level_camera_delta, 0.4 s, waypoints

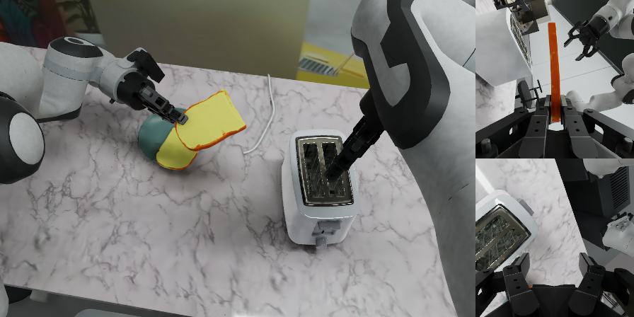R 171 589 328, -39 88 -27, -51 -45 -73, 63. L -122 697 498, 79 -6 -61, -21 -96 -18, 11. Camera 931, 0 87 50, 100 0 0

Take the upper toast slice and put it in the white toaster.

R498488532486515513493 L555472464504508482490
